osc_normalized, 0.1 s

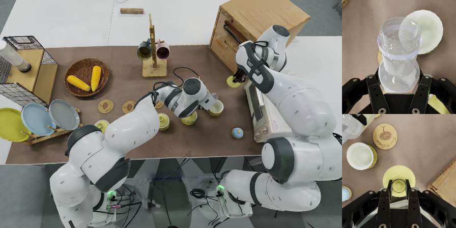R 554 -399 180, 5 17 -98, 96 -29 0, 29. L 483 -230 99, 31 -31 -90, -94 6 -34, 63. Camera 12 -26 1025, 38 -2 -92, -4 -100 0

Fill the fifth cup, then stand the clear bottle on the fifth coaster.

[0.000, 0.000, 0.000, 0.000, 0.000, 0.000, 0.99, 0.009, 0.018, 0.002, 0.094, -0.050, -0.001, 0.48]
